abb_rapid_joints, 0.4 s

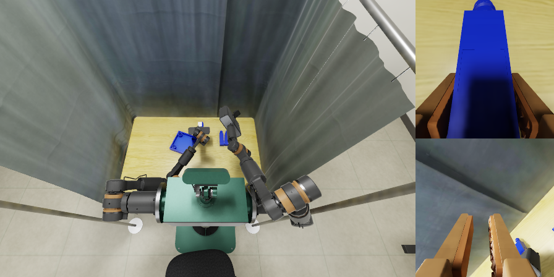R joints 84 117 111 110 73 -15 15, 459 -118 448, 93 -3 -38, -33 -55 -77, 10. L joints -107 -130 127 -78 39 86 -38, 577 40 61, 58 -8 -81, -2 -100 8, 29. Camera -133 2 1233, 48 -1 -88, 0 -100 1
T_ROB_R: MoveAbsJ [83.7,116.9,110.8,109.9,73.2,-15.0,15.3], vmax, fine, tool0;
T_ROB_R: g_MoveTo 9.9;
T_ROB_L: MoveAbsJ [-107.1,-129.9,127.4,-78.0,38.9,85.6,-37.6], vmax, fine, tool0;
T_ROB_L: g_MoveTo 29.1;

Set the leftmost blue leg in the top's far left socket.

T_ROB_R: g_MoveTo 10.1;
T_ROB_L: MoveAbsJ [-132.1,-126.5,98.2,-67.9,14.4,95.3,-36.2], vmax, fine, tool0;
T_ROB_L: g_MoveTo 23.4;
